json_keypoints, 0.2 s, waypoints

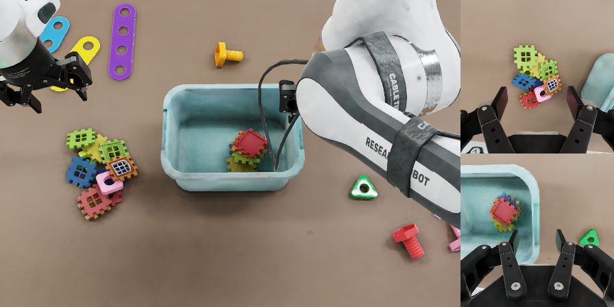R 508 -118 161, -1 12 -99, 6 -99 -12, 56. L 507 305 171, 0 -10 -99, 29 -95 10, 78. Camera 150 0 856, 38 2 -93, 6 -100 1
{"right": {"points": [509.3, -131.9, 280.5, 505.6, -80.5, 165.7, 510.0, -155.7, 156.9]}, "left": {"points": [506.3, 317.7, 290.8, 521.0, 258.9, 176.4, 492.4, 351.6, 166.6]}}

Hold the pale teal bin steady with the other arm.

{"right": {"points": [509.3, -132.5, 280.7, 505.4, -80.5, 166.2, 509.5, -155.7, 157.1]}, "left": {"points": [505.5, 339.0, 292.1, 521.2, 282.1, 176.6, 490.5, 374.9, 168.4]}}
